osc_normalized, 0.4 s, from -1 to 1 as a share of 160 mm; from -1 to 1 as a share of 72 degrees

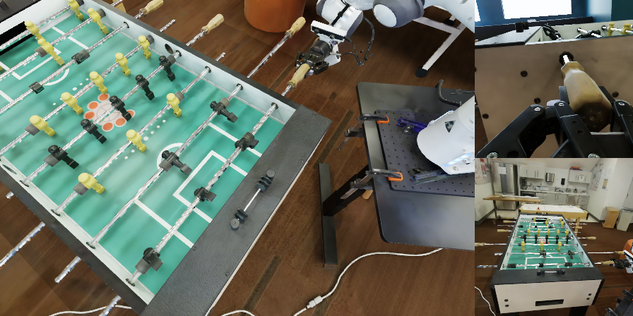R 411 -301 72, 52 85 0, 85 -52 -8, 35. Camera 601 428 763, 3 -45 -89, -100 -8 0

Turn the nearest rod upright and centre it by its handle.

[-0.042, -0.073, 0.000, -0.197, -0.323, 0.001, 1.00]
